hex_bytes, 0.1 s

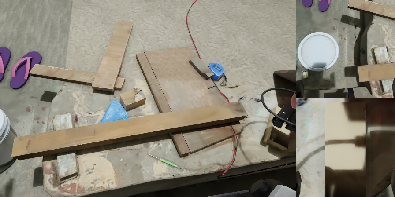R 490 479 206, 23 89 38, 86 0 -51, 97. L -382 243 163, -5 89 46, 99 -2 14, 98. Camera 559, 7 85 52, 100 -8 0

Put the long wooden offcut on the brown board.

8088088AD7F4802806000800800800800800800000
